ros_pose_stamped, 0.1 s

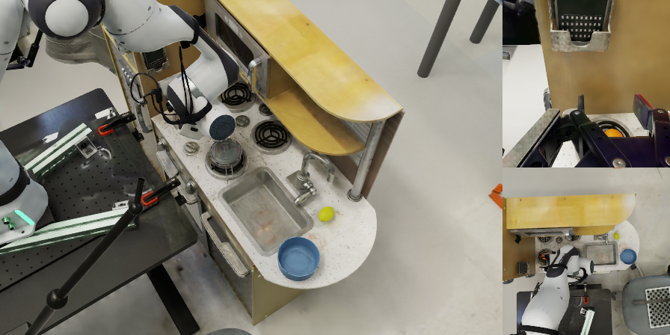R 515 153 259, 6 88 -47, 100 -3 7, 57. Camera 191 -794 1363, 28 46 -84, 86 -51 0
pose: {position: {x: 0.5155, y: 0.1533, z: 0.2586}, orientation: {x: -0.602, y: -0.611, z: -0.389, w: 0.335}}
gripper: {position: 0.0573}

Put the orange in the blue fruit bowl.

pose: {position: {x: 0.5170, y: 0.1443, z: 0.2306}, orientation: {x: -0.649, y: -0.635, z: -0.337, w: 0.247}}
gripper: {position: 0.0581}
